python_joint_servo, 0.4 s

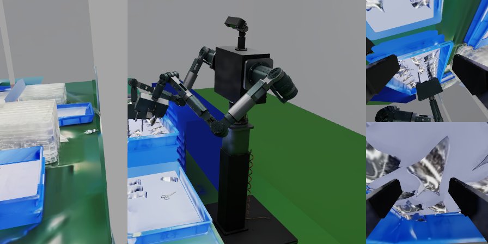R joints -60 94 97 -86 5 113 100, 546 -256 188, 6 21 -98, -98 20 -1, 74. L joints -136 -96 139 -90 -35 92 -139, 556 29 342, 25 -44 -86, 93 -14 34, 80. Camera 947 1675 949, -32 -88 -34, -94 34 0
right.servo_j([-1.053, 1.643, 1.691, -1.499, 0.096, 1.966, 1.742])
right.gripper.move(0.074)
left.servo_j([-2.373, -1.675, 2.428, -1.578, -0.606, 1.601, -2.434])
left.gripper.move(0.080)

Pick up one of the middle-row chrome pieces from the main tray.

right.servo_j([-1.071, 1.644, 1.686, -1.464, 0.098, 1.920, 1.740])
right.gripper.move(0.073)
